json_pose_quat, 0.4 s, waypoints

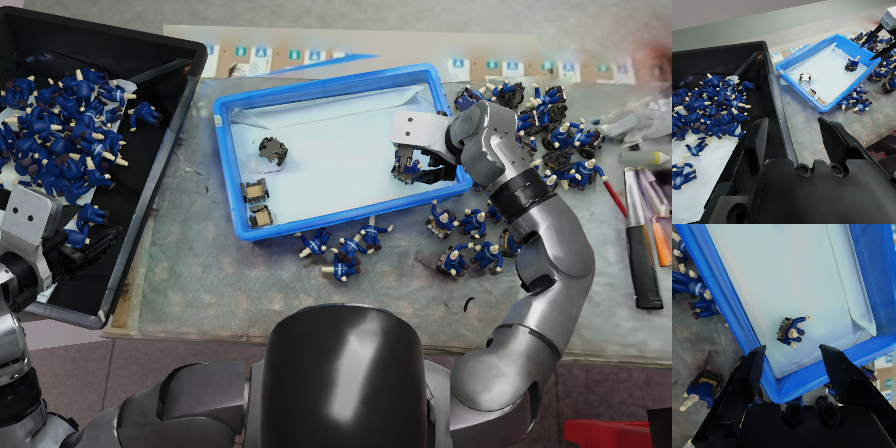R 363 -102 88, 17 34 -93, 98 -13 13, 59. L 204 309 219, 71 -38 -60, -45 -89 3, 54. Camera -13 6 899, 31 2 -95, 4 -100 0
{"right": {"position": [0.363, -0.102, 0.088], "rotation": [0.073, -0.731, -0.654, -0.179], "gripper": 0.059}, "left": {"position": [0.204, 0.309, 0.219], "rotation": [0.117, 0.870, -0.200, 0.435], "gripper": 0.054}}

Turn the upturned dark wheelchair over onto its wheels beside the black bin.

{"right": {"position": [0.303, -0.068, 0.122], "rotation": [-0.110, -0.550, -0.728, -0.394], "gripper": 0.060}, "left": {"position": [0.273, 0.229, 0.164], "rotation": [0.121, 0.872, -0.197, 0.431]}}
